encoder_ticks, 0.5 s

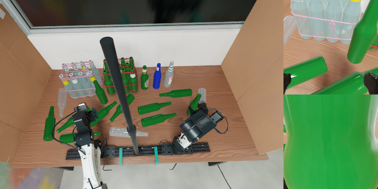R joints -59 83 22 18 -66 -44, 261 -404 122, 94 19 -27, 22 -97 7, 66. L joints 16 20 26 -32 -1 -1, 215 319 212, 86 28 -43, 30 -95 -1, 90. Camera -200 -23 1008, 55 -1 -84, -4 -100 -1
1374,2994,2298,2248,1300,1543,66,2227,2271,2340,1686,2032,2040,90

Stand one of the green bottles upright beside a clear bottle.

1375,3011,2269,2267,1271,1553,25,2227,2271,2340,1686,2032,2040,91
